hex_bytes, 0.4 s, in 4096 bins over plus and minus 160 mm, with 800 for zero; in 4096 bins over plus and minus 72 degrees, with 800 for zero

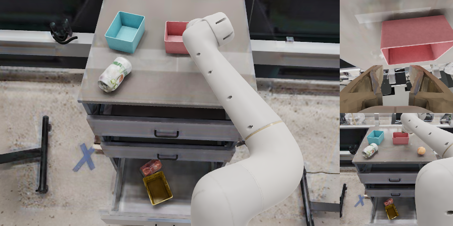R 98 664 720, 0 66 75, -99 -10 8, 42. Camera 1627, 0 86 51, 100 0 0

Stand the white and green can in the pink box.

A04C0C5C887F8648D263C
